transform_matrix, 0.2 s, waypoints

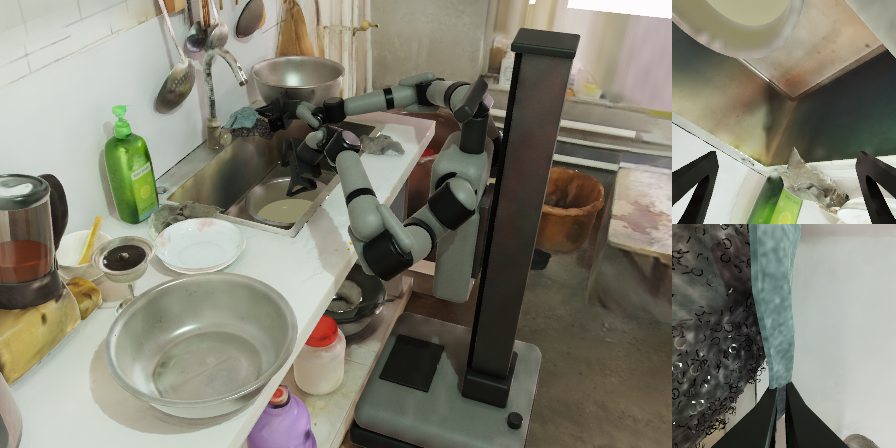R 672 -221 761, 98 10 -15, 15 3 99, 5. L 397 151 788, 58 0 -81, -51 77 -37, 89. Camera -237 1417 1618, 31 -77 -56, -93 -37 0
right matrix: -0.103 0.150 0.983 0.672 0.995 0.026 0.100 -0.221 -0.010 0.988 -0.152 0.761; gripper: 0.005
left matrix: -0.629 -0.514 0.584 0.397 -0.635 0.773 -0.004 0.151 -0.450 -0.373 -0.812 0.788; gripper: 0.089

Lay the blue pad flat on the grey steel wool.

right matrix: -0.103 0.153 0.983 0.675 0.995 0.024 0.101 -0.220 -0.008 0.988 -0.155 0.751; gripper: 0.002
